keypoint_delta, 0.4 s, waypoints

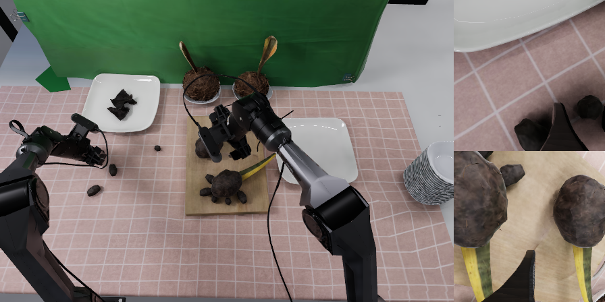R 7 725 450, -24 94 24, -50 -33 80, 83. L -377 848 474, 22 90 37, 86 0 -51, 35. Camera 863, 2 87 50, 100 -2 0

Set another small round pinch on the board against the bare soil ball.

R613493440409474474544520492 L503500500496500501505500497
